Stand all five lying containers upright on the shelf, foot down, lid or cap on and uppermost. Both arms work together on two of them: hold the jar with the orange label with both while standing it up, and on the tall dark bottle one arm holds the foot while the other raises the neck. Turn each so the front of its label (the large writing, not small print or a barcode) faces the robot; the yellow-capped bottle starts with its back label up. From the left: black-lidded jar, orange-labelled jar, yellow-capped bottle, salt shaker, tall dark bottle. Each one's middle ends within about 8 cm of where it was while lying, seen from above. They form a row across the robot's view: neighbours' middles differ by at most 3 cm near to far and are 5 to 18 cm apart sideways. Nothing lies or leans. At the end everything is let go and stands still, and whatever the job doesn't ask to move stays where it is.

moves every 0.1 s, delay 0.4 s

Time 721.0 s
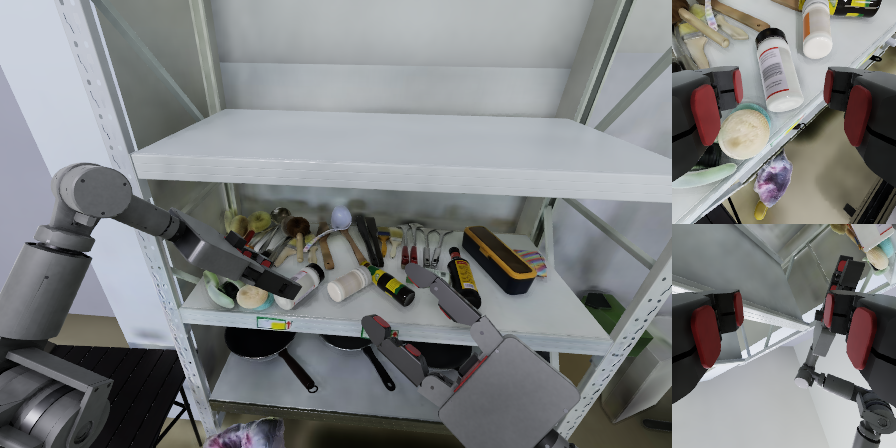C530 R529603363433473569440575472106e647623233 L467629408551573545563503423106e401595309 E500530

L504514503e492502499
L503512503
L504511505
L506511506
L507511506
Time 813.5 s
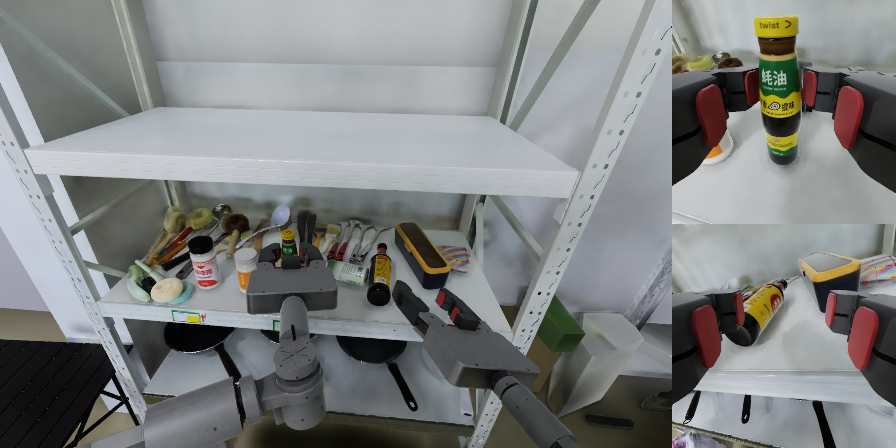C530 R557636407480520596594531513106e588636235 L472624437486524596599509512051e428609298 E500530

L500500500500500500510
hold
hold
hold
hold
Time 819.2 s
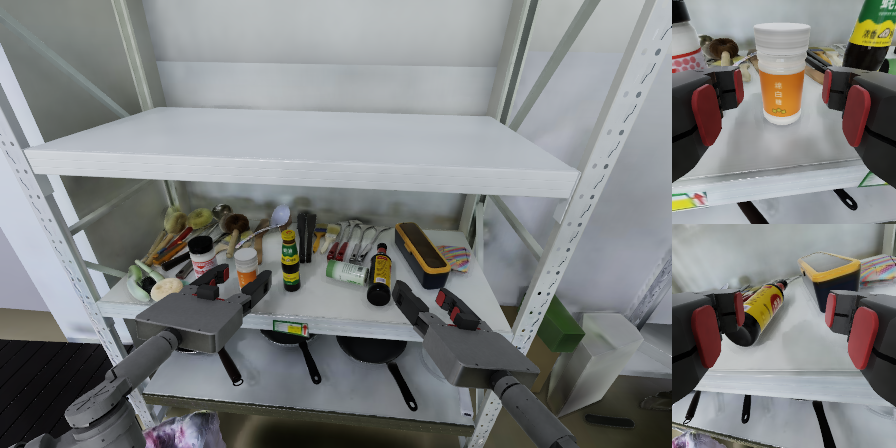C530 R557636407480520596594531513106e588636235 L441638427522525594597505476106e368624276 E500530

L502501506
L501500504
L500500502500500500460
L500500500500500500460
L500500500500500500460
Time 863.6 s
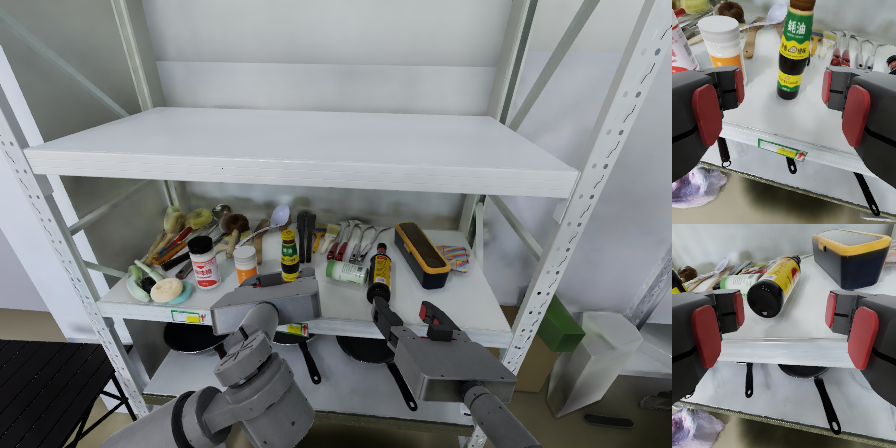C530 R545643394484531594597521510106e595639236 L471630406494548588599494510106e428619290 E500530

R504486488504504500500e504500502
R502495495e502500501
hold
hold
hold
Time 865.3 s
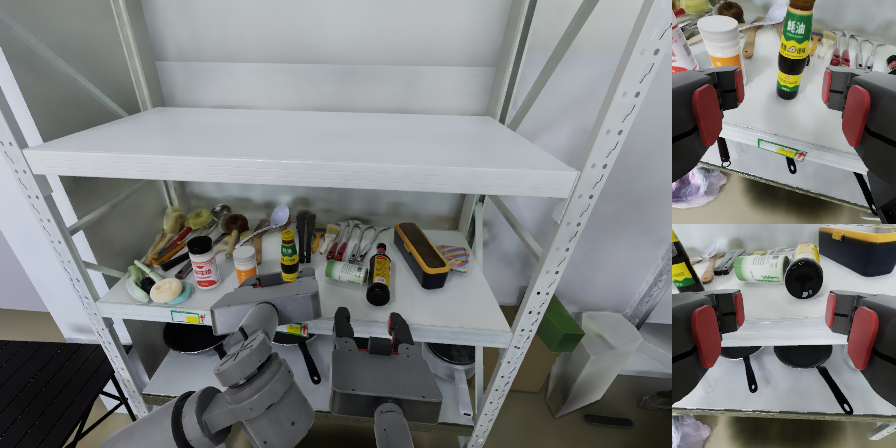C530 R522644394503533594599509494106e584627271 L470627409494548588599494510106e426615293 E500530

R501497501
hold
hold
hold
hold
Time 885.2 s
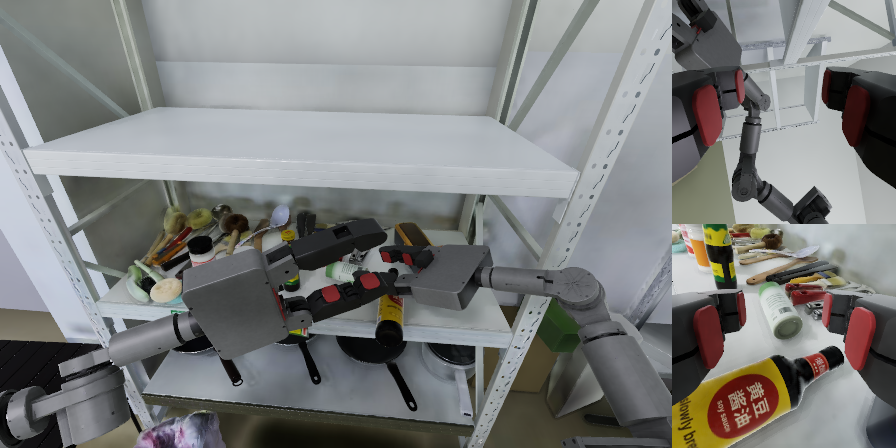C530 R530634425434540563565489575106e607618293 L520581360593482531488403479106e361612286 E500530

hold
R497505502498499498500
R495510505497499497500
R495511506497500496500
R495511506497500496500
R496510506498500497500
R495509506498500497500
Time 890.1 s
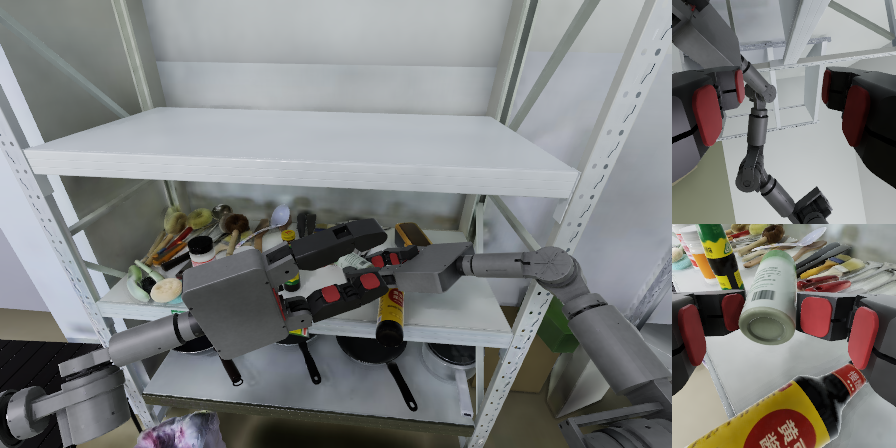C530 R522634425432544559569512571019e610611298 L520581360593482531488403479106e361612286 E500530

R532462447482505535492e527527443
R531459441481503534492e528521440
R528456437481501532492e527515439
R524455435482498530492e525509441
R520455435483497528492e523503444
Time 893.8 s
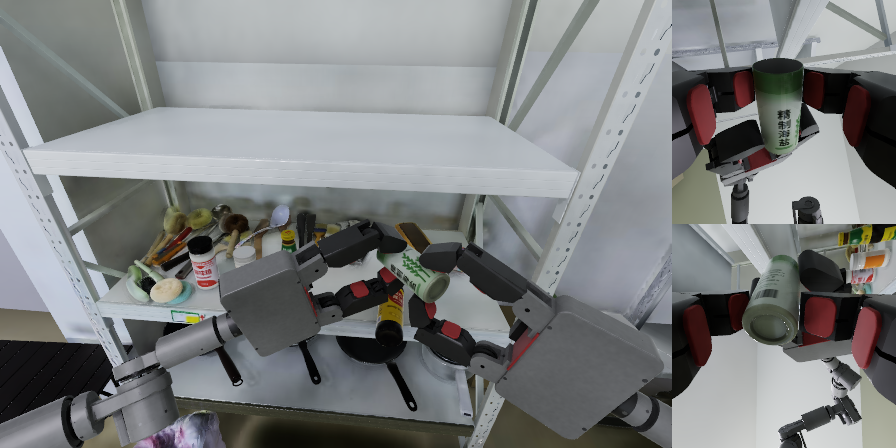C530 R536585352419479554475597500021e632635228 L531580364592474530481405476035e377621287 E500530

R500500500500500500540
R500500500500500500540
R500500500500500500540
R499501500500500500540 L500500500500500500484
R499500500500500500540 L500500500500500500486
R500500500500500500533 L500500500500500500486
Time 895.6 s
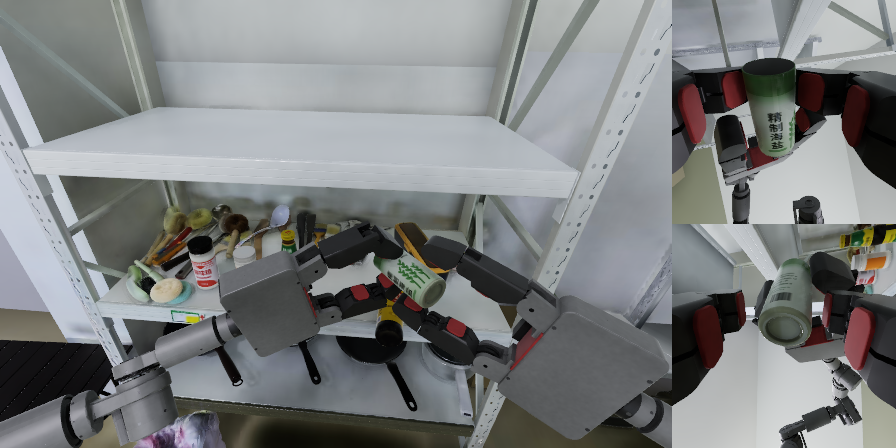C530 R538584352419478554475597501106e632635227 L531581364592474530481405477025e376620287 E500530

R503501497 L497499502
R503502497 L497499502
R504502498 L497500503
R504501498 L496500503
R503501498 L496498502
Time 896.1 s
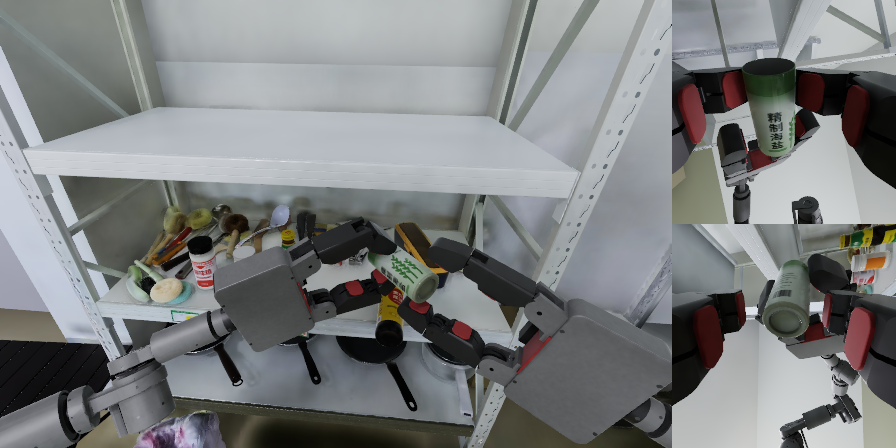C530 R539584350419478554474597501106e632634226 L529580366592474530481405476025e375620287 E500530

R503501498 L497499502
R503501497 L497499502
R503501498 L498499502
hold
hold
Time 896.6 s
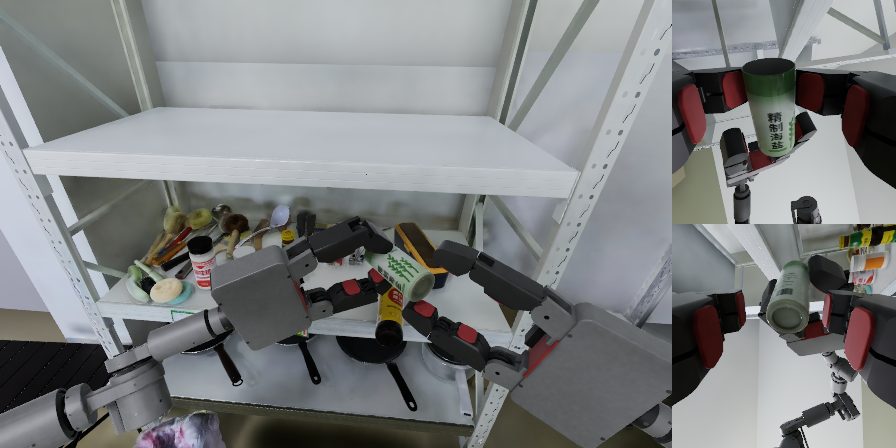C530 R541584349419478554474597501106e633634224 L527580367592475530481405477025e374619288 E500530

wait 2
L486494506e489492502
L461481517e470476505
L455476519e466472505
L475485510e481484502
L494496502
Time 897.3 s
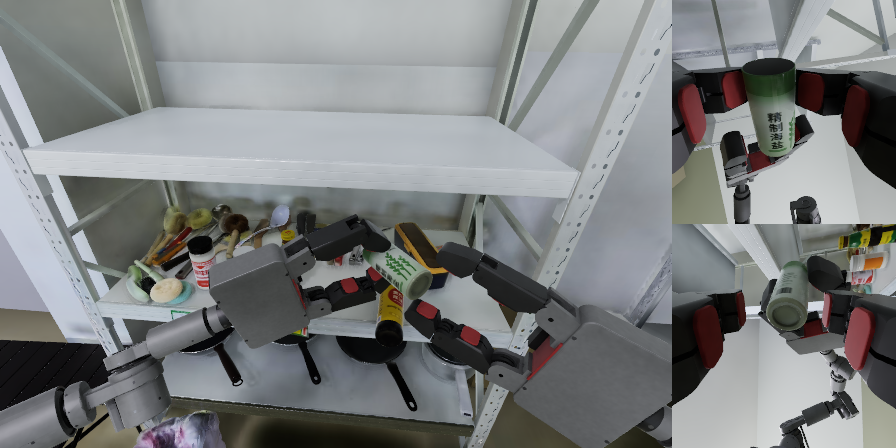C530 R542585348419478554474597501106e633634224 L526579368592475530481405477025e373618288 E500530

hold
hold
hold
hold
hold
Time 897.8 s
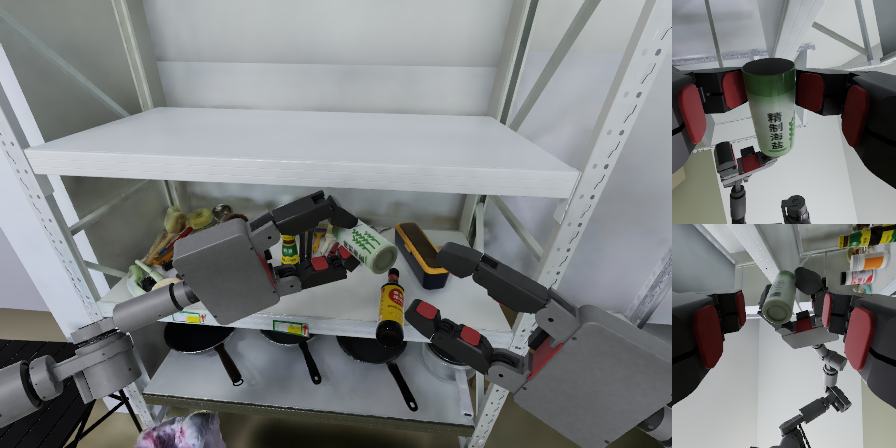C530 R542585348419478554474597501106e633634223 L513572373592474530481405477025e364610290 E500530

L501503503501499501490e500500500
L504510511502496504490e504502501
L508518521505493506490e510505502
L512526530508490509490e516507504
L514533538509487512490e521509505
L515540544511485515490e525510505
L515544547513485517490e530511506
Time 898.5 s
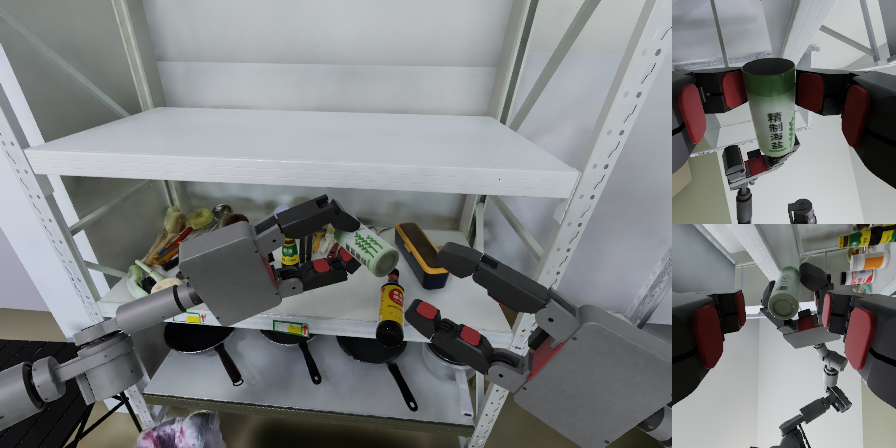C530 R542585348419478554474597501106e633634223 L515575376592477533486405474025e365611290 E500530

L513546547514484520490e533510506
L510547547514483523490e535509505
L507546545514484525490e537507505
L503544542514485527490e540506504
L500540536512486527490e541505502
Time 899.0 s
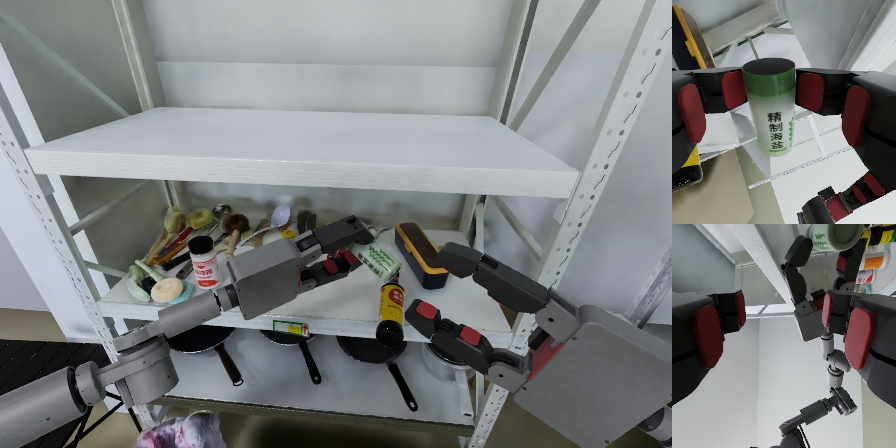C530 R542585348419478554474597501106e633634223 L521593395586490550514411457025e376615292 E500530

L496534531512487528490e540503501
L493529526511488528490e539501501
L491523521510489527490e536499500
L489518515509490525490e534498499
L488512511507492523490e530498498
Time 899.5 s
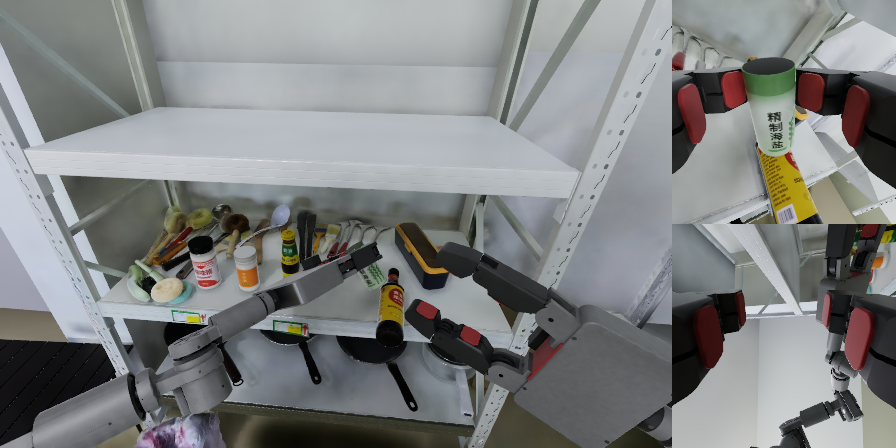C530 R542585348419478554474597501106e633634223 L523619420566513574567446449025e397619294 E500530

L488507507505493520490e526497498
L490504504504495516490e521497498
L492502502503496512490e514498498
L496501501502498507490e508498499
Le503500500
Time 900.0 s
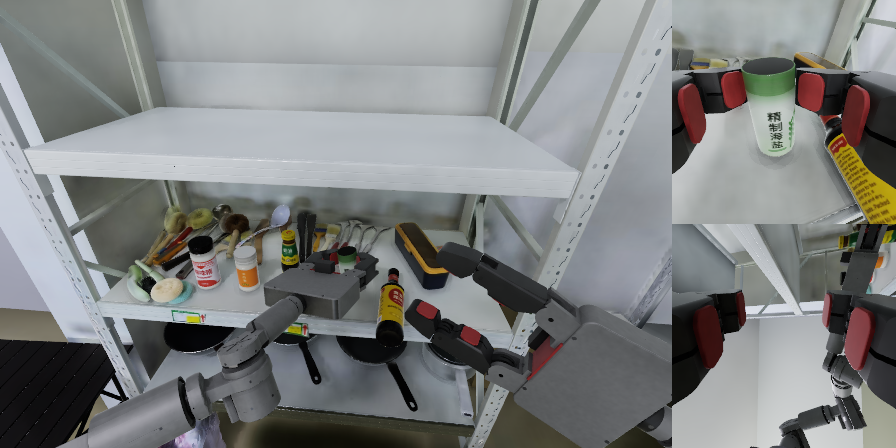C530 R542585348419478554474597501106e633634223 L517630429543525587590491458025e414619294 E500530

hold
hold
hold
hold
L497502503501498500490e503501498
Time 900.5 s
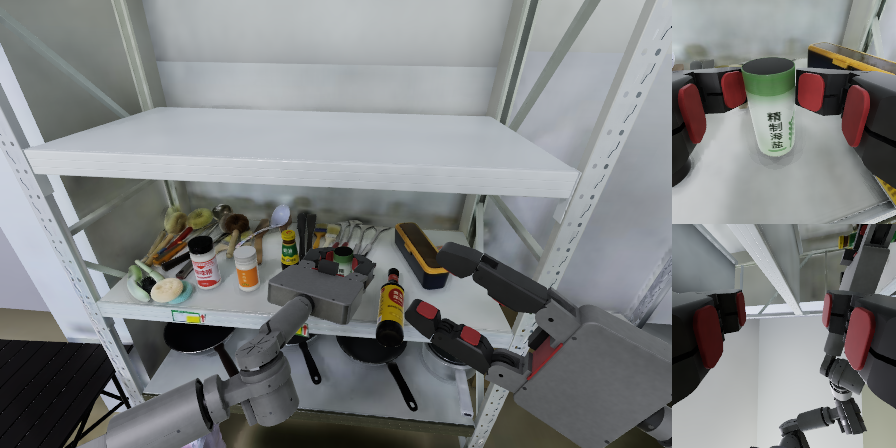C530 R542585348419478554474597501106e633634223 L514631430535528590592505462025e420618293 E500530

L493510507503495500490e509503494
L495516508504495501490e513504491
L499515504503497501490e511504492
L501506501e505502496
hold
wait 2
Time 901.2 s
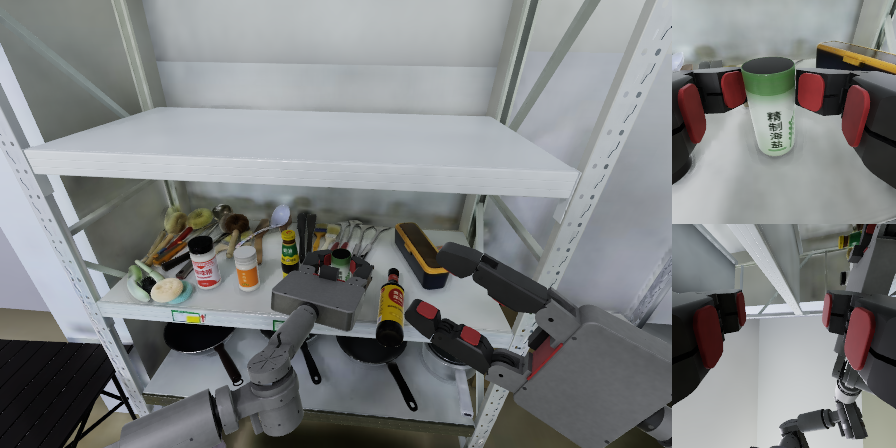C530 R542585348419478554474597501106e633634223 L513635432530524592594508467025e423619291 E500530

hold
L499501500500500500540
L500500500500500500540
L500500500500500500540
L500500500500500500540
L500500500500500500540
L500500500500500500526
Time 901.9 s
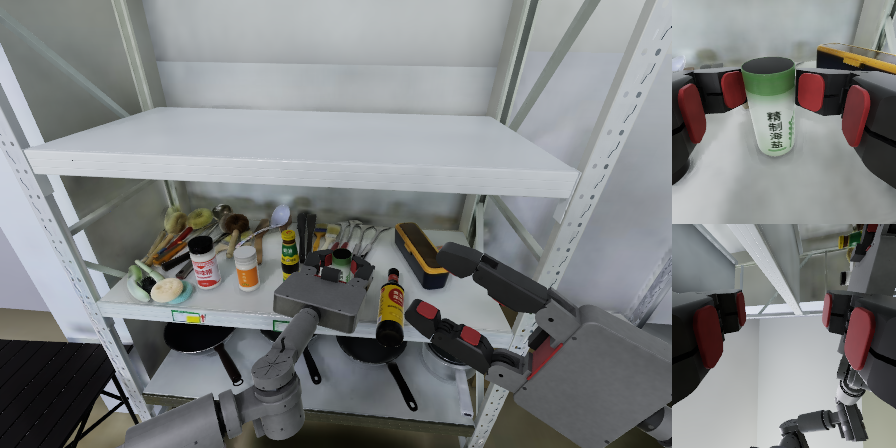C530 R542585348419478554474597501106e633634223 L513635432529523593594509468042e424619290 E500530

L500500500500500500515
L500500500500500500508
hold
hold
hold
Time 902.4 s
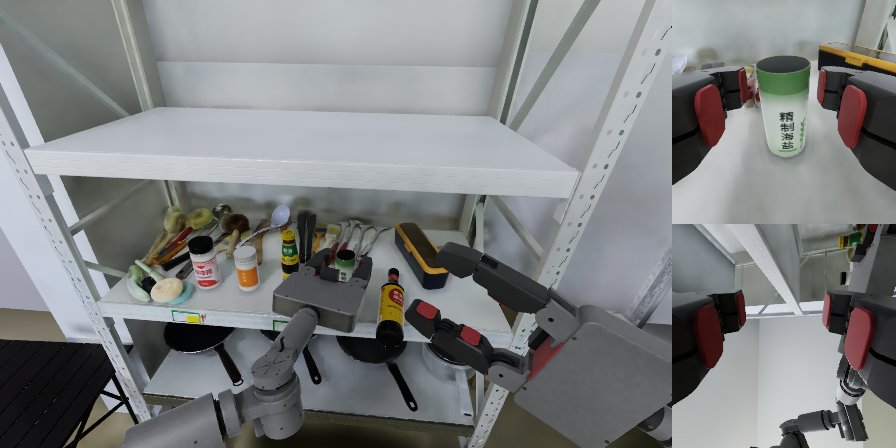C530 R542585348419478554474597501106e633634223 L512635433529523593595508468103e424620290 E500530

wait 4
L499499496e499503497
L496496484501500500500e494511490
L492494469502500501500e489519482
L487496459e485523476
L484499455e484523474
L485501459498499499500e486519476
L489503473e492512484
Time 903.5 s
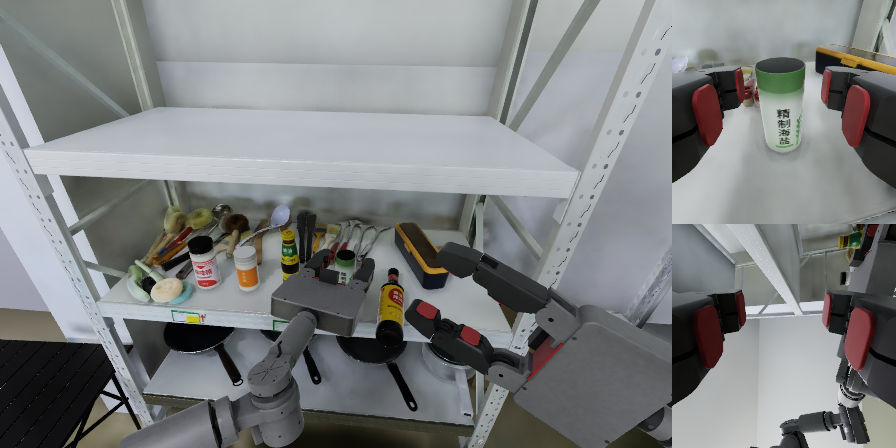C530 R542585348419478554474597501106e633634223 L512634430530522593594508468106e423621289 E500530

L495502489e496505493
L499501498
hold
hold
hold
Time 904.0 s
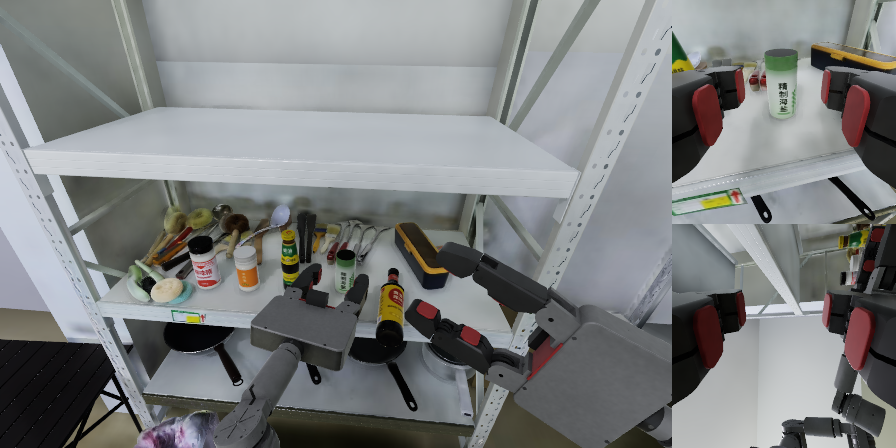C530 R542585348419478554474597501106e633634223 L506632410529522593594508468106e416631277 E500530

L487504499e488503498
L460509498e464509492
L440510496e446511488
L449506495e454507489
L478502497e479502495
L496501499
hold
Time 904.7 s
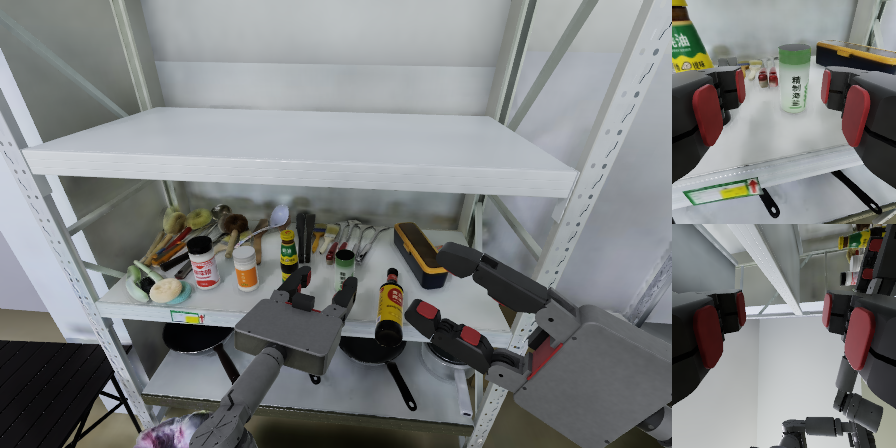C530 R542585348419478554474597501106e633634223 L496634409529522593595508468106e409633275 E500530

hold
hold
R499500501e500500502
R497499505501501500500e500501504
R494497509e499501506
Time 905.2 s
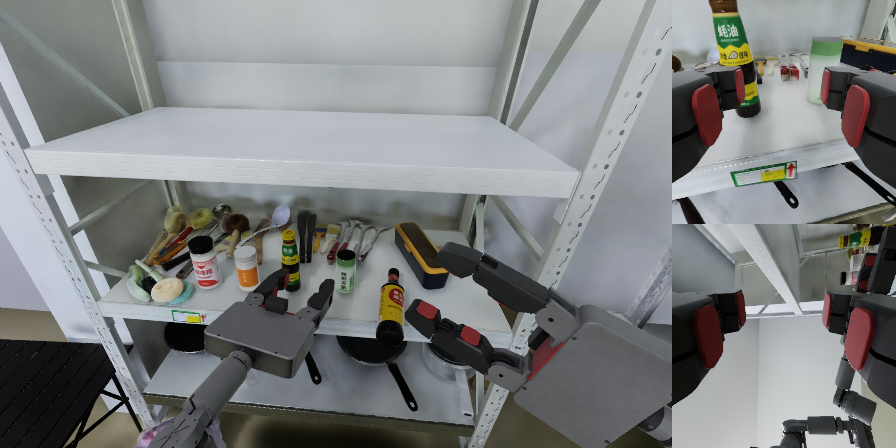C530 R542585348419478554474597501106e633634224 L486635408529522593595508469106e398635273 E500530

R491496514502502500500e499502509
R489495518503504500500e498502511
R486496521503505499500e497502512
R483496523503505499500e496502515
R480495525504506499500e496502518
R477495526504506498500e495502520
R475497526504507497500e494502522
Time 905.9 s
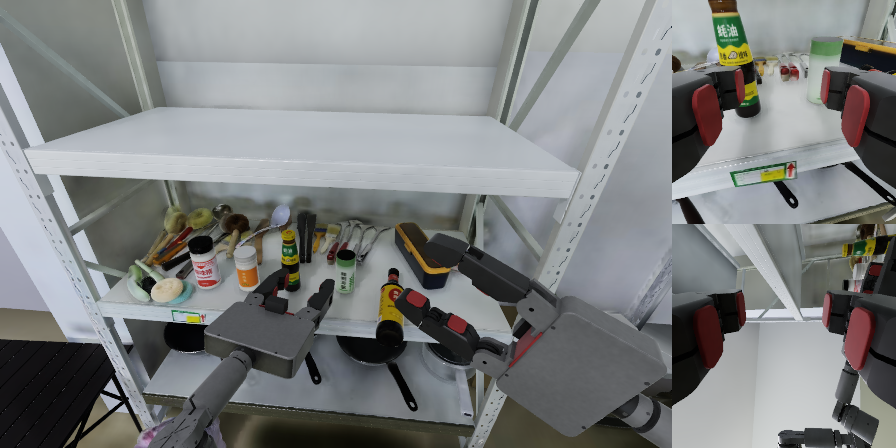C530 R538584355421477557475597505106e633634228 L486635408529522593595508469106e398635273 E500530

R474498526504508496500e494501522
R472500524504508495500e493501523
R471501522505508494500e492500525
R470503519505508493500e492499525
R471505517505509493500e491498526
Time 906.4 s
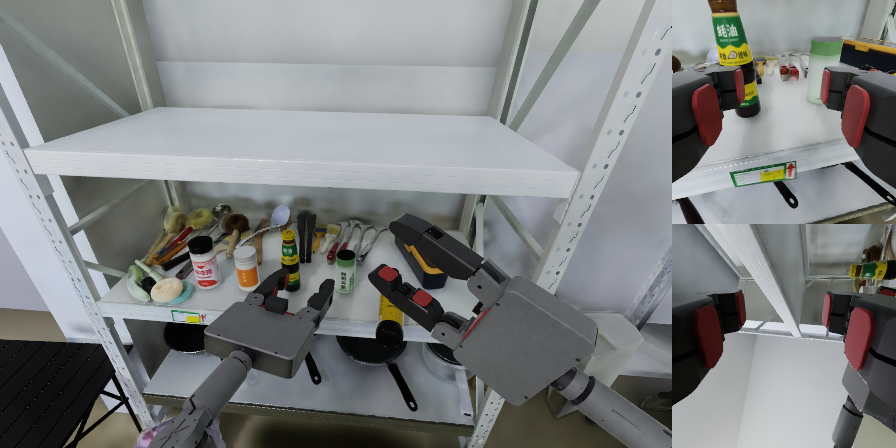C530 R527582368427475564480597515106e630635237 L486635408529522593595508469106e398635273 E500530

R472506513505509491500e490498525
R472507509506509489500e491496526
R472514509504510489500e490496528
R475513505506510488500e489497527
R481510502507509488500e489496525
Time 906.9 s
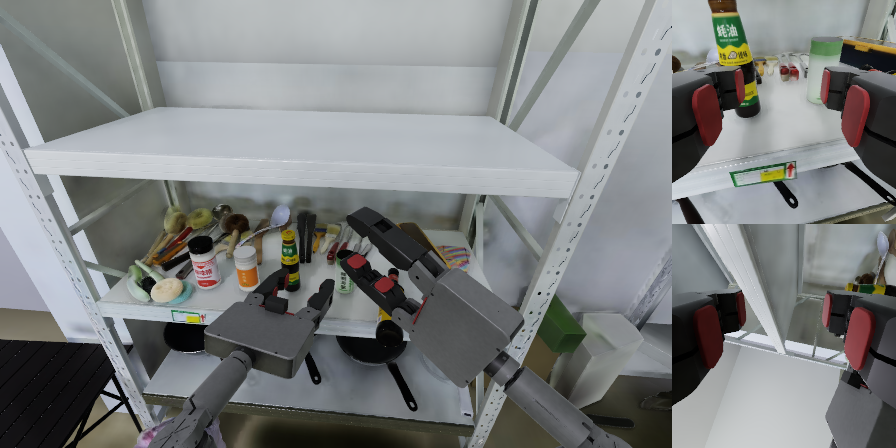C530 R512584378435478572495597525106e626635250 L486635408529522593595508469106e398635273 E500530

R485510499507509488500e489496524
R488510496507509487500e489495523
R492509494507510487500e488495522
R495509493507509488500e488495520
R498507492507508488500e490494519
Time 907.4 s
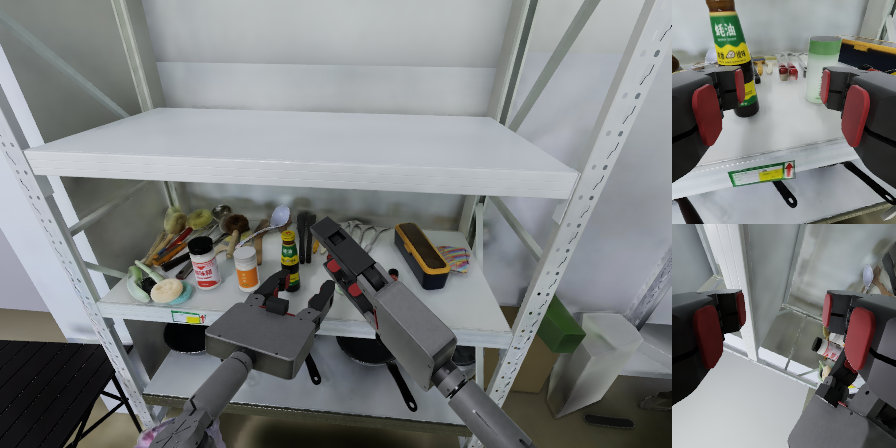C530 R496589380443482580519592534106e618632262 L482635408528523593595508469106e395634272 E500530

R502506492507509488500e490494518
R504505491507508489500e490495516
R504503490507507490500e492495514
R507502492507507491500e492496512
R507502493506506492500e493496511
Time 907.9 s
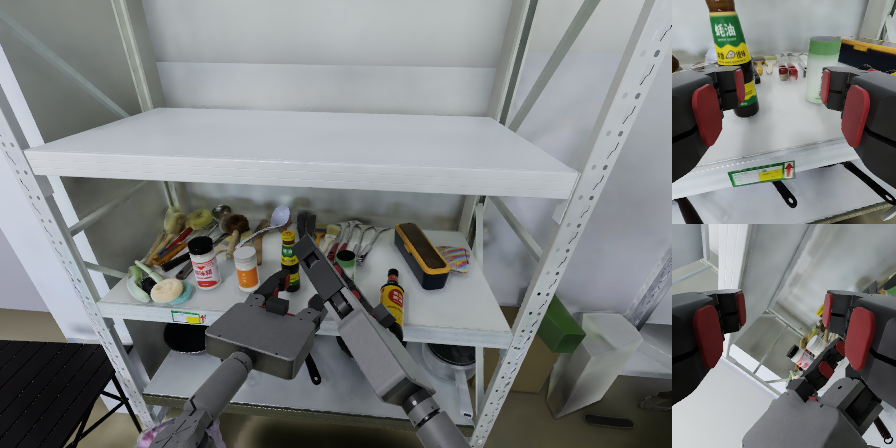C530 R493594377453483587546580540106e612629272 L482635408529523593595508469106e395634272 E500530

R506501493505505493500e495497509
R506500495504504495500e495498507
R505500496503503496500e497499505
R503499498501502498500e498500504
Re499500503
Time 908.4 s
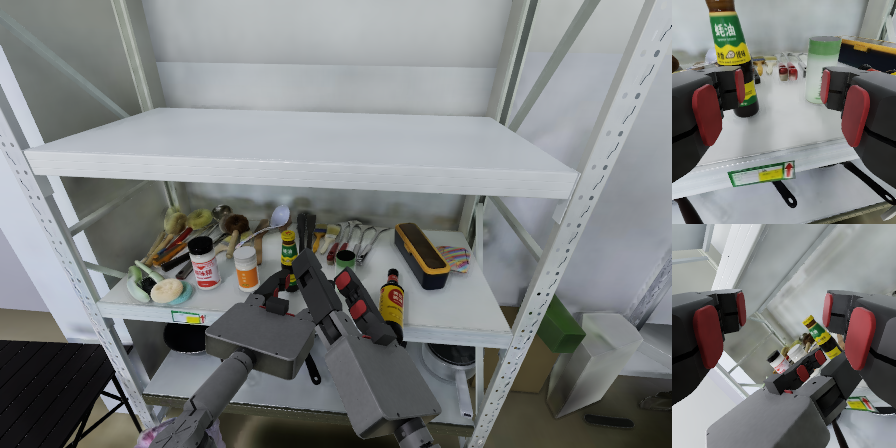C530 R496596373461481590563566542106e608626278 L482635408529523593595508469106e395634272 E500530

hold
hold
hold
hold
R503506505499502498500e497499501
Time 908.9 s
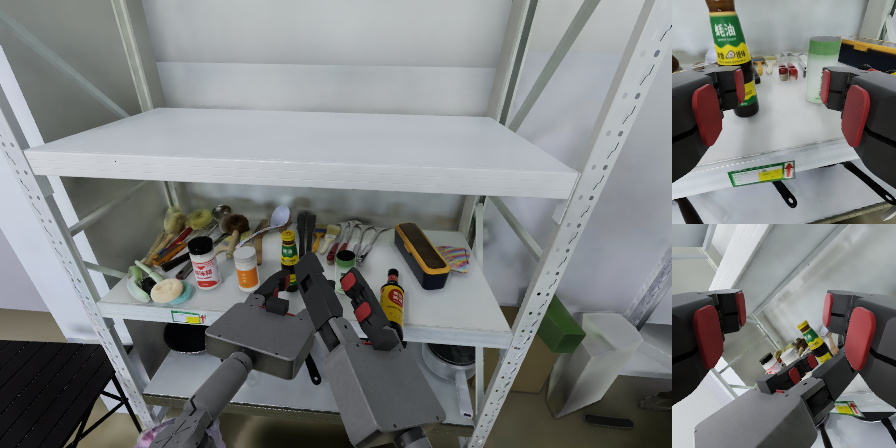C530 R498596372463479591567561541106e606625280 L482635408529523593595508469106e395634272 E500530

R513522519497509496500e486499503
R526540533494517492500e471498504
R539551539491523488500e461496504
R550552534490527486500e455493503
R557546521490528486500e453491501
R557535508491526486500e458490499
R547523499492521488500e466491498
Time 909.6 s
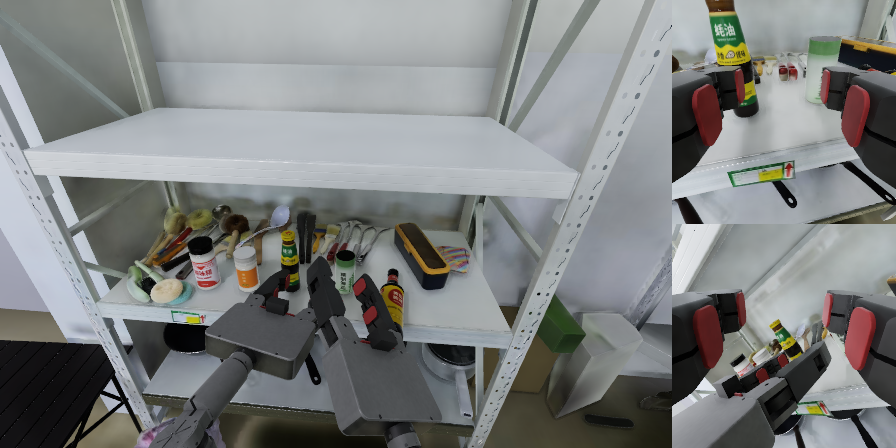C530 R506608381478488597578557525106e599624281 L482635408529523593595508469106e395634272 E500530

R530511495495513493500e478493498
R511504497498505497500e491497499
R502500499
hold
hold
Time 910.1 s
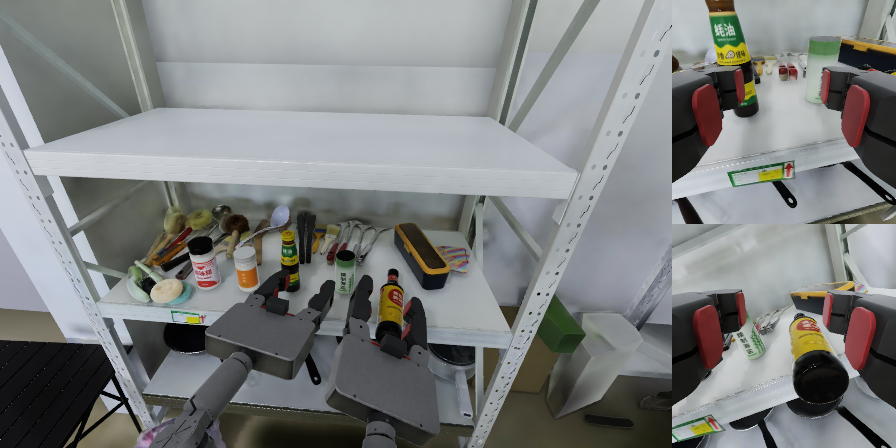C530 R531627389518503598591538482106e579621281 L482635408528523593595508469106e395634272 E500530

hold
R499507499e498501497
R497524497e494505490
R496541495e491508483
R496549492e489509478
R498545491e489508479
R499529493e492505486
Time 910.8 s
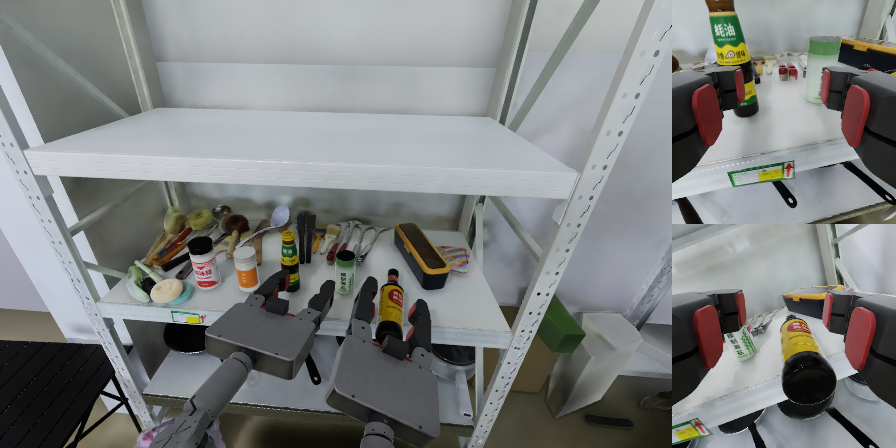C530 R534629388523503597591535477106e577620280 L482635408528523593595508469106e395634272 E500530

R499512497e496501494
R499502499
hold
hold
hold
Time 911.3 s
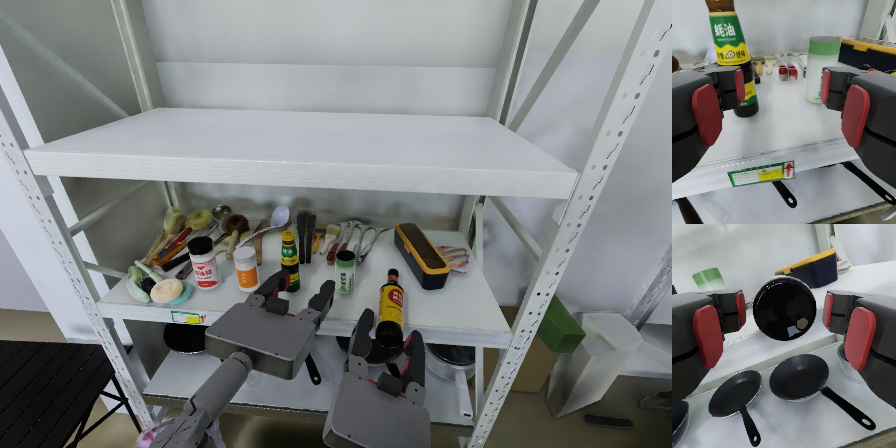C530 R533649384523504597591534477106e573624272 L482635408528523593595508469106e395634272 E500530

L507497500499501500500e506498505
L528489500495502499500e525492515
L554479496492505499500e546484525
L575470487491509499500e555477529
L576469478492511500500e552474526
L554477480495508501500e536479517
L523490490498504501500e516490507
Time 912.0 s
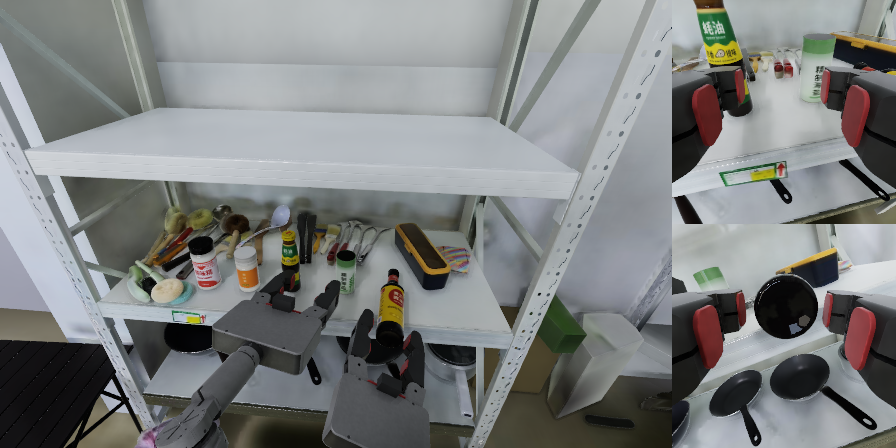C530 R533649384523504597591534477106e573624272 L489633408530527591594507467106e401632275 E500530

L505497498
hold
hold
hold
L506504501499501501500e504497502
